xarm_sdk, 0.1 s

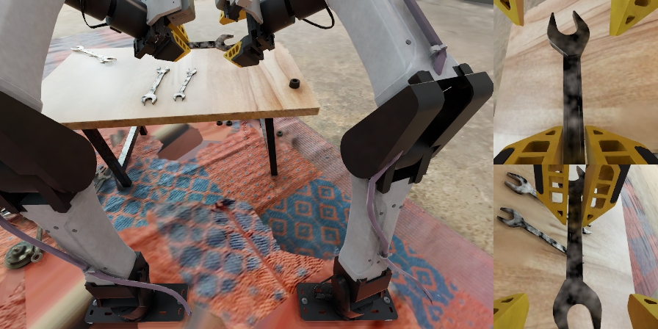R 393 31 397, 27 84 -47, 75 13 65, 66. L 386 120 384, 48 -63 -60, -84 -14 -52, 13. Camera -88 -3 554, 66 -1 -75, -1 -100 1
right.set_servo_cartesian([392.9, 30.8, 396.7, 126.0, -36.3, 138.7])
right.set_gripper_position(601)
left.set_servo_cartesian([386.2, 119.5, 383.7, -139.0, -36.9, -108.1])
left.set_gripper_position(120)

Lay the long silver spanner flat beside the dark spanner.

right.set_servo_cartesian([394.1, 33.7, 390.8, 127.3, -37.4, 138.0])
right.set_gripper_position(599)
left.set_servo_cartesian([381.0, 114.8, 393.6, -136.7, -37.4, -110.7])
left.set_gripper_position(0)
